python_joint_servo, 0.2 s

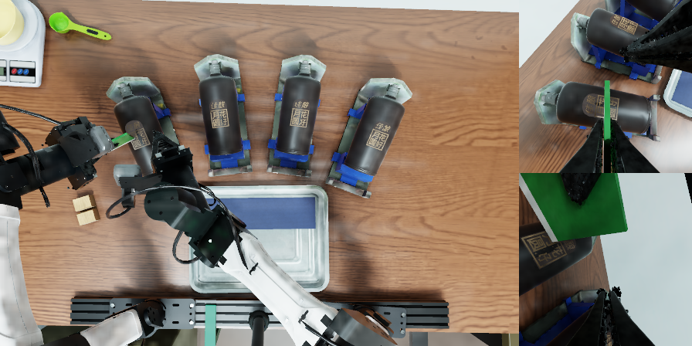R joints 57 117 83 12 22 -60, 391 198 205, 80 49 -35, 47 -14 87, 0. L joints 22 99 86 -63 43 80, 376 284 213, 43 -56 -71, -86 -50 -12, 4. Camera 301 6 851, 4 0 -100, 3 -100 0
right.servo_j([0.990, 2.037, 1.444, 0.207, 0.381, -1.051])
right.gripper.move(0.000)
left.servo_j([0.384, 1.727, 1.502, -1.104, 0.749, 1.404])
left.gripper.move(0.004)

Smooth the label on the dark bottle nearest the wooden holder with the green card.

right.servo_j([1.039, 2.174, 1.457, 0.425, 0.384, -1.474])
left.servo_j([0.382, 1.717, 1.448, -1.033, 0.904, 1.610])
left.gripper.move(0.000)
